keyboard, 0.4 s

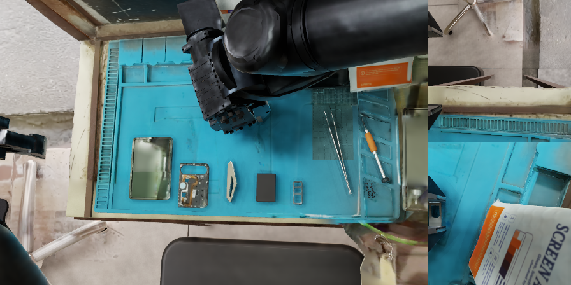R -118 708 179, -1 100 2, 95 0 30, 31. L -445 633 128, 0 100 0, 100 0 -4, 77. Camera 726, -22 96 19, 97 23 0

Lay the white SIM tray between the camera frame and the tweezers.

R> r23 x7
